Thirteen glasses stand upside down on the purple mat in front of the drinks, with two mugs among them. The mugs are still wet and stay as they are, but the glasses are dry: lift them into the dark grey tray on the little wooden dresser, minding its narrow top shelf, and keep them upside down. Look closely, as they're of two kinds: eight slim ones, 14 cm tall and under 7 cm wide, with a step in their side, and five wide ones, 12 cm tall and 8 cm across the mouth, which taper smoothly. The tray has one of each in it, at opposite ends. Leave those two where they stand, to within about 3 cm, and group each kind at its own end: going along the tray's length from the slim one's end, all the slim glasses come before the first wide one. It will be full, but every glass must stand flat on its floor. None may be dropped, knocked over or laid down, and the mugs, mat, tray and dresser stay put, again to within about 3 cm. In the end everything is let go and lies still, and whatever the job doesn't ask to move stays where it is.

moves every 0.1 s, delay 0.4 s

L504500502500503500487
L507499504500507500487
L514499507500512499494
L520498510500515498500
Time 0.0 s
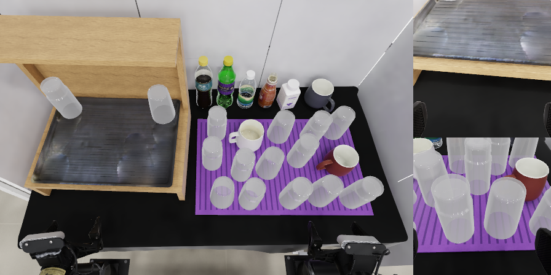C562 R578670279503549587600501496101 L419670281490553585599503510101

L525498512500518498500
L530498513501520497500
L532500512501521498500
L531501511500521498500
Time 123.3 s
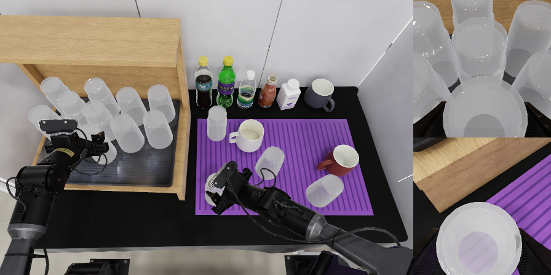C562 R506683309447572544564500577060 L422655335500564577600500500060

R501509498 L501506500
R501508499 L501505500
R500505499 L501503500
R500503499
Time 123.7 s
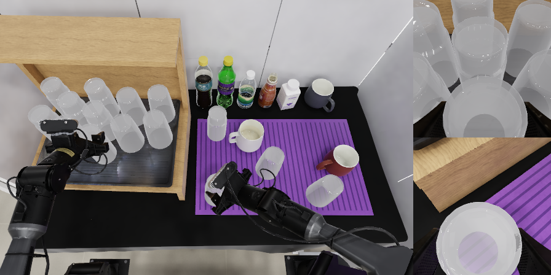C562 R506684309447572544564500577060 L422656335500564577600500500060

hold
hold
hold
hold
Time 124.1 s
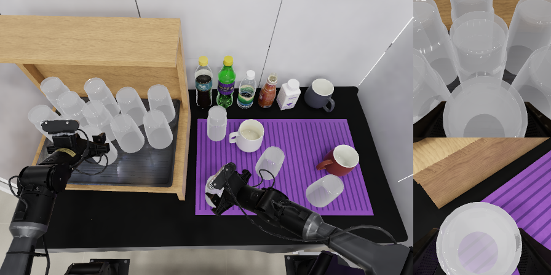C562 R506686309448574543564500577060 L422657335500565576600500500060

R500500500500500500514 L500500500501500500514
R500500500501500501510 L500500500501500500511
R500500500500500500508 L500500500500500500508
R502502499 L500504497
R503504498 L500505496
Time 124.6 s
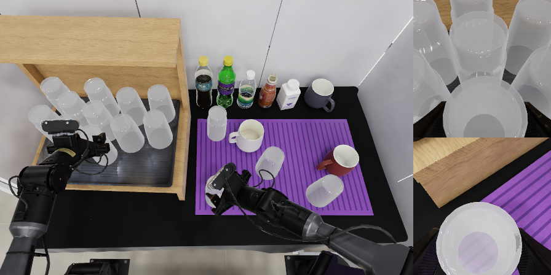C562 R506686309448574543564500577060 L422657335500565576600500500060

R503504498 L500504497
R505498497 L500498493
R507492495 L500491489
R510484493 L501482482
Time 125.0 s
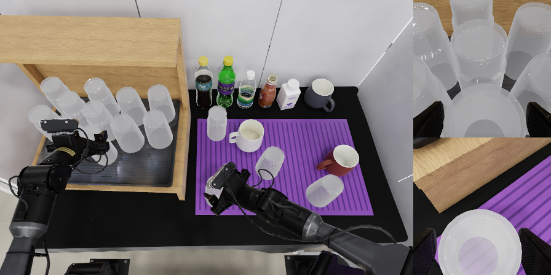C562 R505685309447572544564500577069 L422656336500562578600500500070

R512477491 L502477477
R517475490 L507478470500503500500
R521476489500501501500 L513481466499505500500
R527481492500504501500 L525489473499511501500
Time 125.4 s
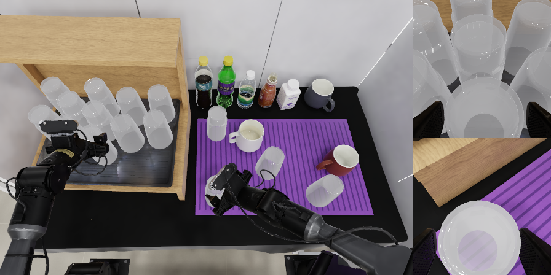C562 R507685308448574543564500577069 L422655333500564577600500500070

R531486496500506501500 L534494481499515501500
R534492500501508501500 L540499492499517501500
R536498502500509500500 L542502498499517501500
R536502503501510500500 L542503504500516501500
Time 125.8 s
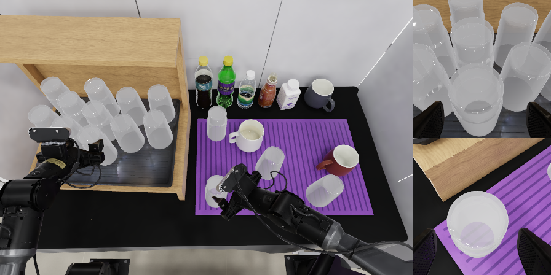C562 R512677305448573544564500577069 L425648324503564577600499496070

R536502503501511501500 L542504509500515501500
R536503502502512502500 L542504513501514501500
R536503501502512502500 L543504514501513500500
R536503500502512502500 L543504514501513500500
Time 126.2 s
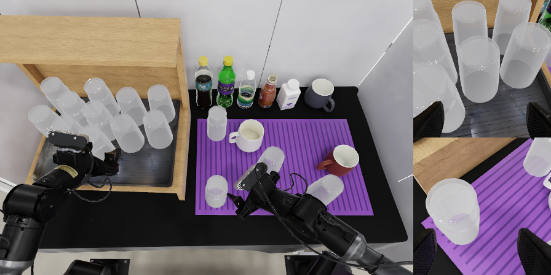C562 R523673305451571550571500571069 L439647320519564575597499476070

R536502500503513502500 L544505513501512500500
R536503499503513502500 L544504513502512500500
R536503498503514502500 L544505513502511499500
R536503498504515502500 L543506515502510499500
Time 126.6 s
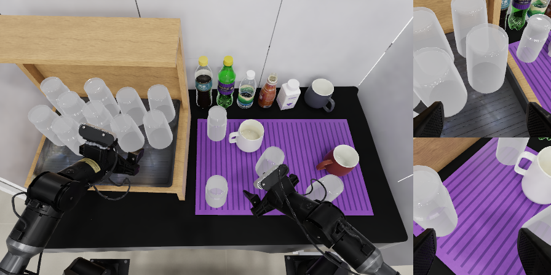C562 R535673306456569558580500560069 L453649323530565569592500460070

R536504498504515502500 L543506517502509500500
R536504499504516502500 L543506519502508500500
R535503499504515501500 L542507521502507499500
R532502499504515502500 L540508524502505499500
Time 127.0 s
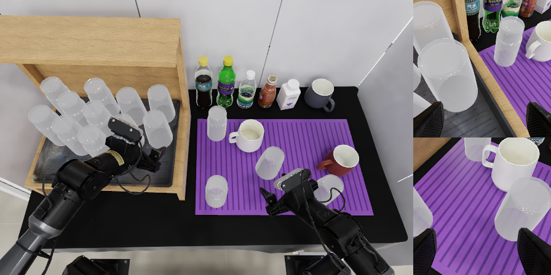C562 R546673307464565567588500548069 L467652327539566565586500449070

R531502499504515501500 L538508525502505500500
R531503499503516501500 L537508527501504500500
R531502499504516501500 L536509528502503500500
R532502500504516500500 L534511530
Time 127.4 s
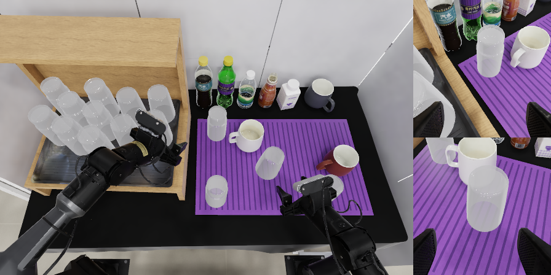C562 R559674306476560576595499530069 L480655333545565561581500441070

R531502500504516500500 L532513531
R531502499503516500500 L528516532
R530502499503516500500 L526518533
R528503499502515500500 L522518531
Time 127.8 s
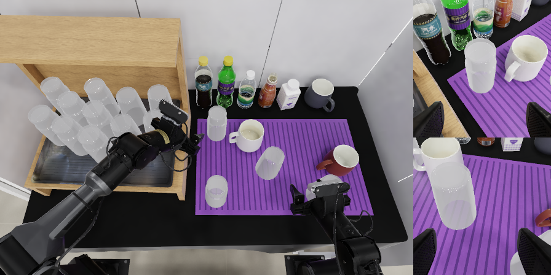C562 R569675306490558581599500513069 L491659342547566559579500438070

R525504499502513500500 L517516528502499499500
R521504500502511500500 L513513525
R513503500502507500500 L508507517
R511503501501505500500 L506505514
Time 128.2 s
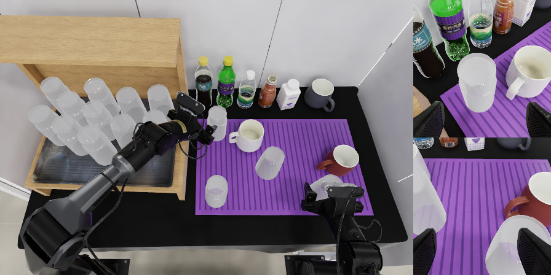C562 R579675305505556583600500494069 L500666352547566559578500438070

R510504501501505500500 L506505513
R510505501501505500500 L507505513
R509506501500505500500 L506505512
R508506501500504500500 L505504511501499499500
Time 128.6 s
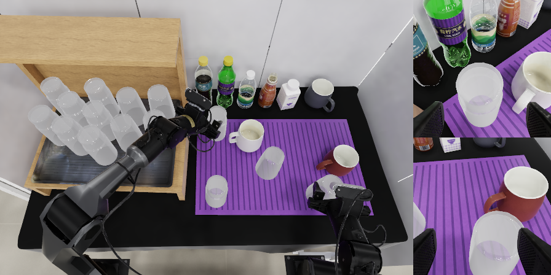C562 R585677305515555582598499483069 L503671358546566560579500438070

R508506501500504501500 L505503510
R509506501499504500500 L505503510
R509506501499504500500 L505504511
R505505501 L503502509
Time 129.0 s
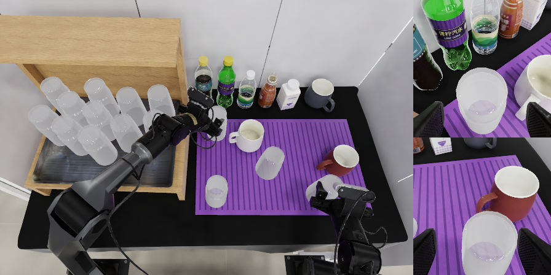C562 R588677305519554582598500478069 L505673361546566560579500438070

R503504501 L502501506
R502504501 L502499504
R502504501 L502498503
R502504501 L502498503
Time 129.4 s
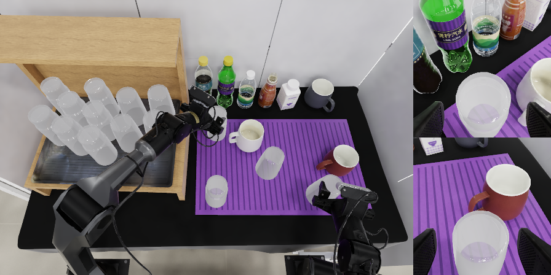C562 R590678305522554581597500474069 L506674364546566560579500439070

R501503501 L502499503
L501499503
hold
hold
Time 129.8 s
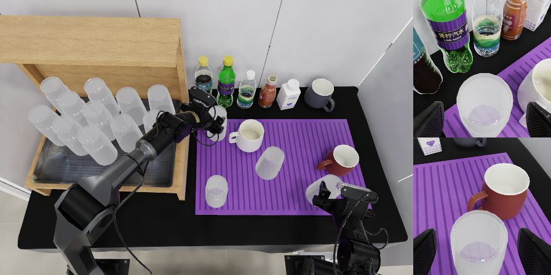C562 R591679305523554581596500473069 L506675364546565560579500439070

hold
hold
R501509504500500500518 L503509504500499500511
R502516507500500500518 L505515506500500500511
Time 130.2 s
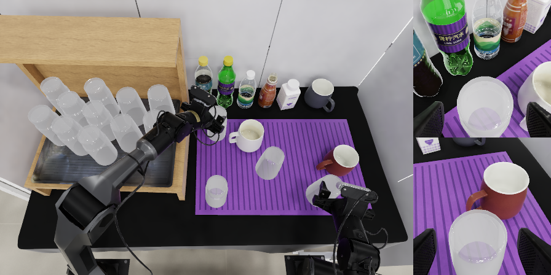C562 R591679305523554581596500473069 L506674365546565561579500439070

R503517508500500500508 L506517506500500500505
R503514508 L505516505
R502511507 L504513505
R501509506 L504512504
R501508505 L503510503
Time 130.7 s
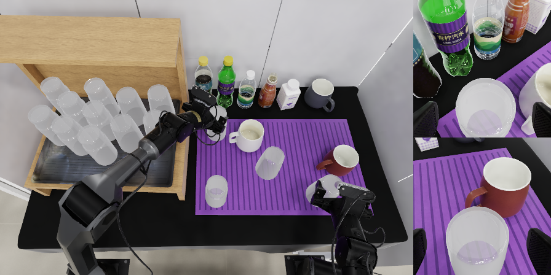C562 R591683306523555580596500472086 L507677366547564561579500439080

R501507505 L503508503
R501506505 L503507503
R501506504 L503507503
R501506504 L503507503
